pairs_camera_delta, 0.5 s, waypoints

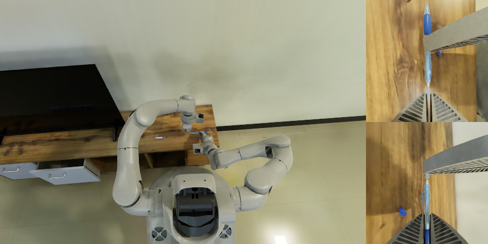R 118 77 1371, -19 -40 90, -4 -91 -42, 7. L 32 70 1372, 2 51 86, 3 86 -51, 5. Camera 1264, -2 -52 -86

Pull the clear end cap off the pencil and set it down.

R: rotation rx=+0.1 ry=+0.0 rz=+0.0 grip=-6 | L: position x=-15 y=+14 z=+10 rotation rx=+0.0 ry=+0.0 rz=-0.1 grip=-4
